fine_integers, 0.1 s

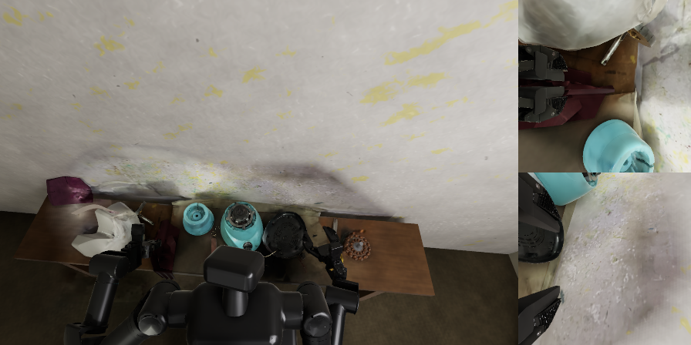R 373 -323 188, 92 28 -26, 28 -96 -1, 82. L 328 432 83, 54 -3 -84, -4 -100 1, 9. Camera -85 -45 1393, 53 -2 -85, 1 -100 2
37347,-32293,18786,-23350,-3282,-17854,8240,32831,43168,8269,29895,-492,8850,917

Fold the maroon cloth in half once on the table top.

37347,-32292,18786,-23350,-3282,-17854,8240,32314,43597,6809,29981,-496,8557,0
